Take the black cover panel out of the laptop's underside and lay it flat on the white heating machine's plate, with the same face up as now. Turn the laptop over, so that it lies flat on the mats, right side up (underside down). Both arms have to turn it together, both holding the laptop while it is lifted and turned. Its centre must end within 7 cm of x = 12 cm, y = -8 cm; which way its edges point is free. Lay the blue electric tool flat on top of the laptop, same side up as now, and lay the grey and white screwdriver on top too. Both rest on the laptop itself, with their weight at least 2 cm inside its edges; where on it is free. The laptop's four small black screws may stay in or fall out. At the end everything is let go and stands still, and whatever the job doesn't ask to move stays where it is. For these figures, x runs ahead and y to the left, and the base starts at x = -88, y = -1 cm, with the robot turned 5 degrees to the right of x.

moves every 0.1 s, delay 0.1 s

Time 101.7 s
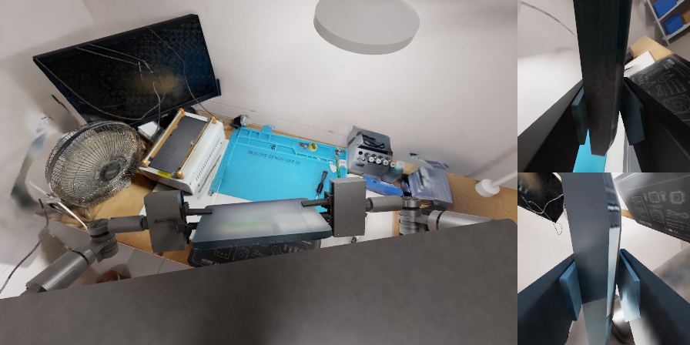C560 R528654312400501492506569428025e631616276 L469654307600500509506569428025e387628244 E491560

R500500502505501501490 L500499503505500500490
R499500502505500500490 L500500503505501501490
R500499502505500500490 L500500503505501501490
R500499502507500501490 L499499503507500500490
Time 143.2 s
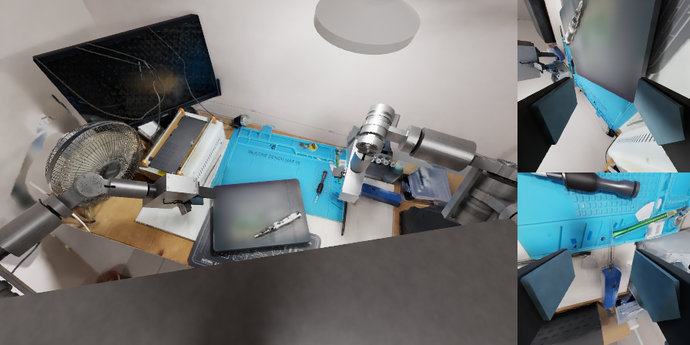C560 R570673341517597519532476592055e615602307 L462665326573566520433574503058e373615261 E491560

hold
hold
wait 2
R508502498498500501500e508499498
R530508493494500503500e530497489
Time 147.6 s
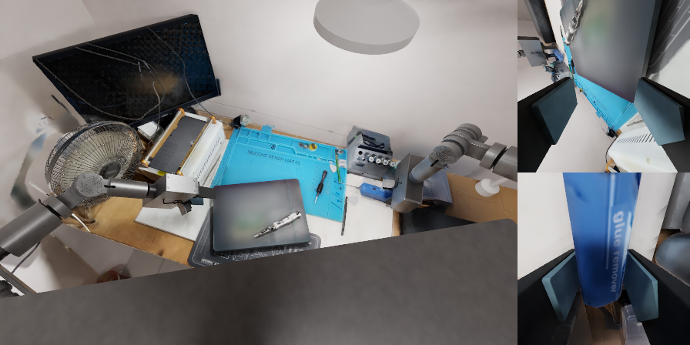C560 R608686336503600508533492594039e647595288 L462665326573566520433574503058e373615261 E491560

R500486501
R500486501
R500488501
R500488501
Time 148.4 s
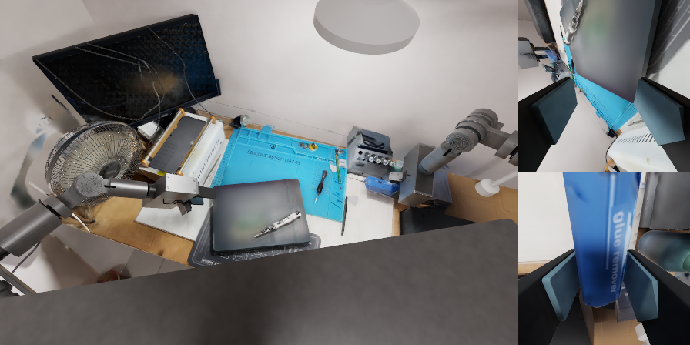C560 R608675336503600508533492594039e650591289 L462665326573566520433574503058e373615261 E491560

R500486501
R499488501
R499494500
hold
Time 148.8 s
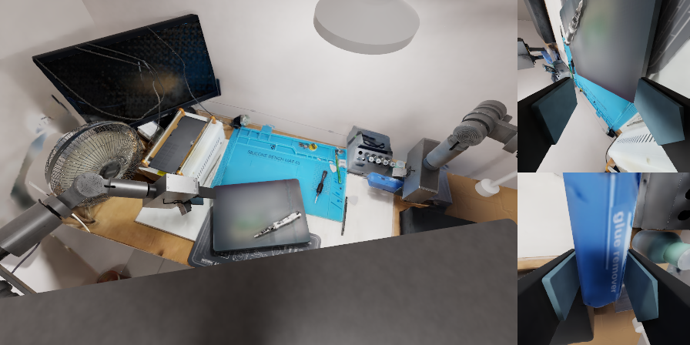C560 R608670336503600508533491594039e651589289 L462665326573566520433574503058e373615261 E491560

hold
hold
R490502501499499501500e495503505
R462505503498498503500e480510518
R431506504497495504500e460516533
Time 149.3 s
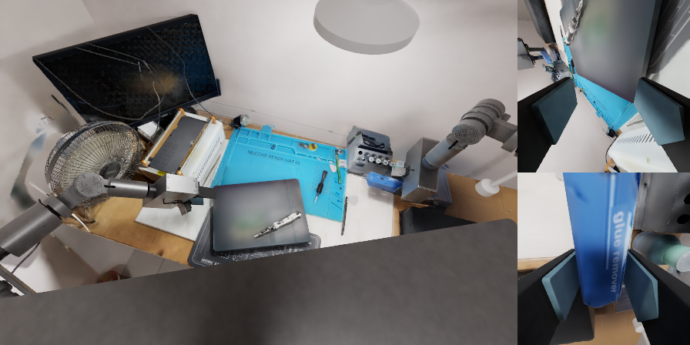C560 R602671337502600506533494594039e645591294 L462665326573566520433574503058e373615261 E491560

R412503502496492504500e446516541
R411497500497492503500e440511540
R424493498498493502500e446505532
R451494498499495501500e464501520
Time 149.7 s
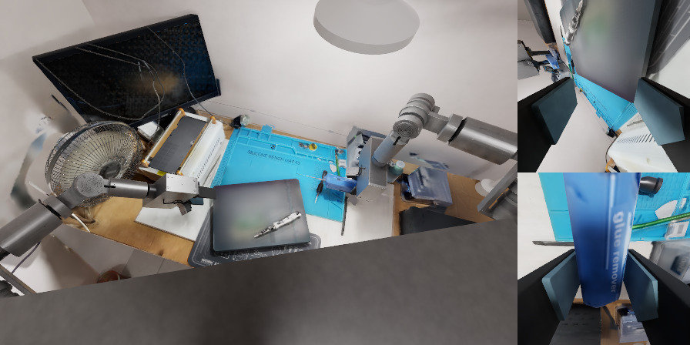C560 R566670336497600501523499597039e628595306 L462665326573566520433574503058e373615261 E491560

R481497500e485500508
R497500500
hold
hold
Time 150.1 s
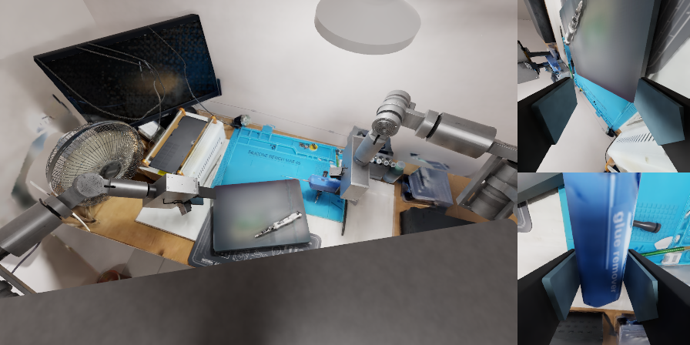C560 R562670336496600501521500598039e619596310 L462665326573566520433574503058e373615261 E491560

hold
R493501501501499500500e494501502
R477505503501497499500e478504506
R457509504501495499500e458507510
R440509504502494499500e442507510
R430508500503492499500e433505507
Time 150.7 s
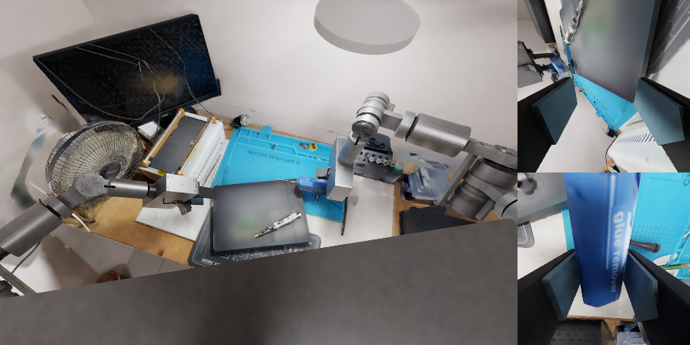C560 R546673338499600502516498599039e605597312 L462665326573566520433574503058e373615261 E491560

R428505495503491499500e431502502
R435501492503492498500e436499498
R448499492503494499500e448497495
R467499494502496499500e469497496
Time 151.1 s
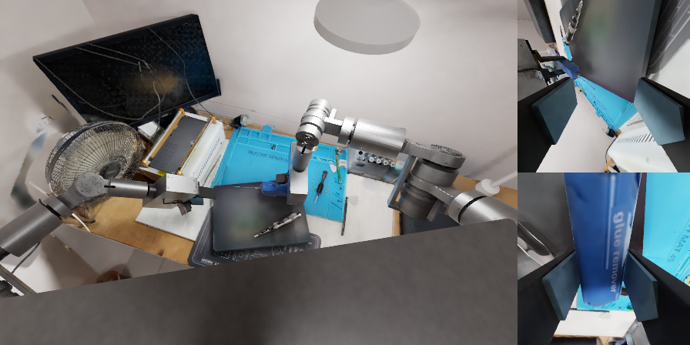C560 R520674335500600507505493600039e582598313 L462665326573566520433574503058e373615261 E491560

R488499497e487499498
R497499499
hold
hold
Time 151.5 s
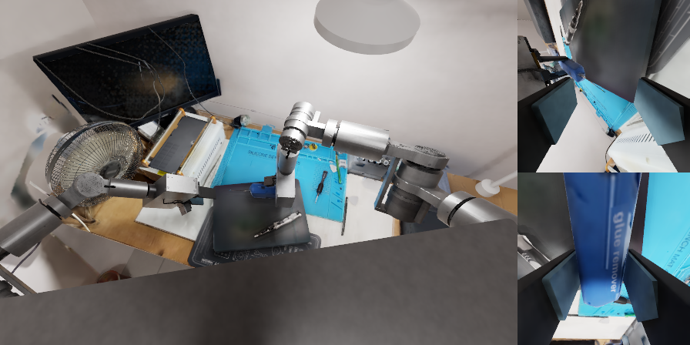C560 R517674335501600508504492600039e576598312 L462665326573566520433574503058e373615261 E491560

hold
R500507500
R500513500
R500514499
R500513499
R500509500
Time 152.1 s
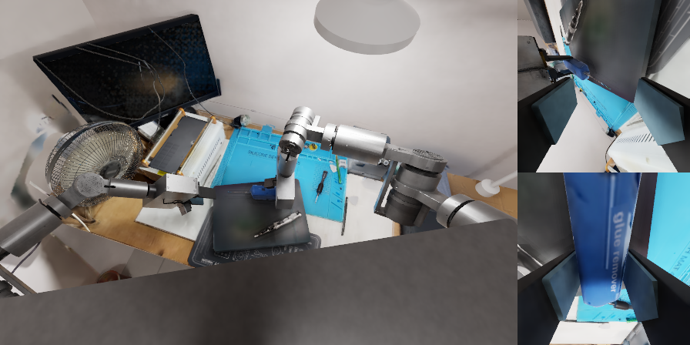C560 R517679335501600508504492600039e575599311 L462665326573566520433574503058e373615261 E491560

R500506500
R500505500
R500504499
R500502499
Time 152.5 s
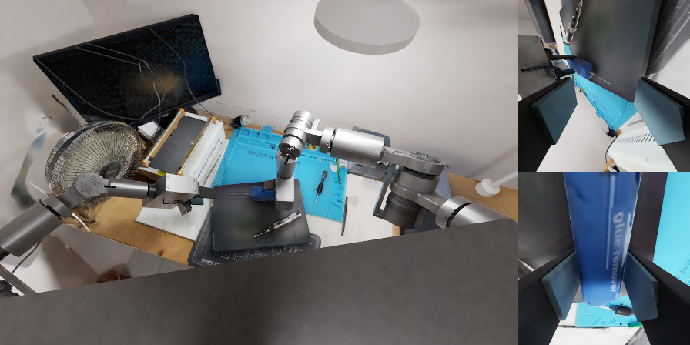C560 R517681335501600508504492600039e575600310 L462665326573566520433574503058e373615261 E491560

hold
R500501500500500500515
R500501500500500500515
R500500500500500500507
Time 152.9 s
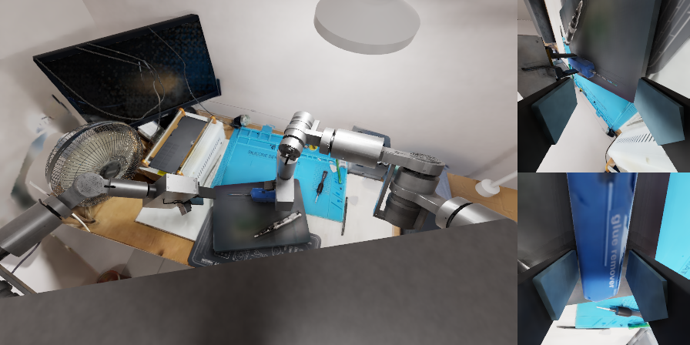C560 R517681335501600508504492600053e575600310 L462665326573566520433574503058e373615261 E491560

hold
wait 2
R500494500
R500488499
R500487499
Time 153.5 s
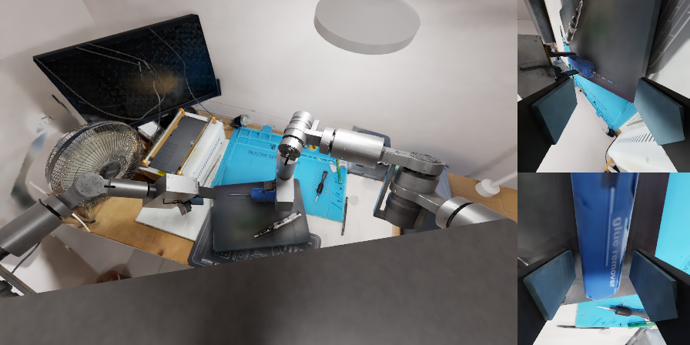C560 R516679334501600508503492600053e575599310 L462665326573566520433574503058e373615261 E491560

R500487500
R500486499
R500486499
R500486499
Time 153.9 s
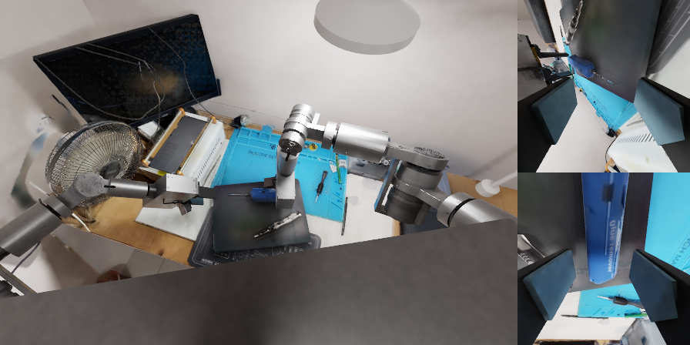C560 R517673334501600509503491600053e576597312 L462665326573566520433574503058e373615261 E491560

R500486500
R499486500
R500486499
R500492499e501502499
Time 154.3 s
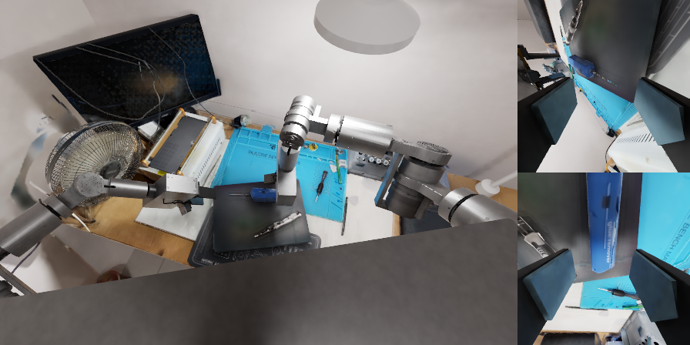C560 R517667333501600509503491600053e576596313 L462665326573566520433574503058e373615261 E491560

R500498500e500504497
hold
hold
hold
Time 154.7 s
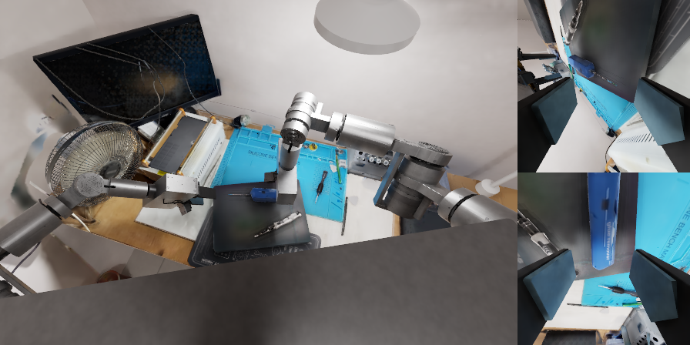C560 R517666334500600508504492600053e577596313 L462665326573566520433574503058e373615261 E491560

hold
hold
hold
hold
